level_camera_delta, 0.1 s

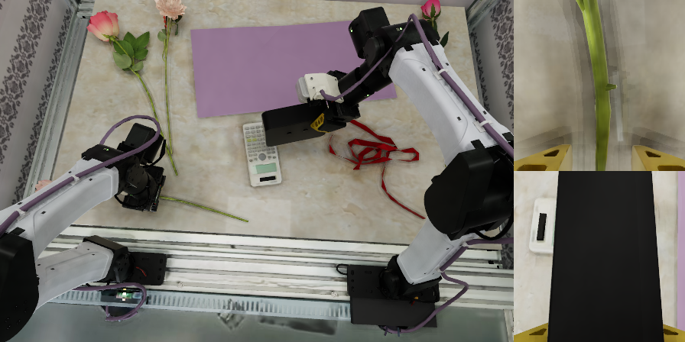R 125 631 315, -57 81 -11, -19 0 98, 41. L -241 781 173, 1 100 0, 19 0 98, 29. Camera 796, 1 96 29, 100 -1 0

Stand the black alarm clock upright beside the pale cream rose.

R492496496497500507459 L500492501500500500502
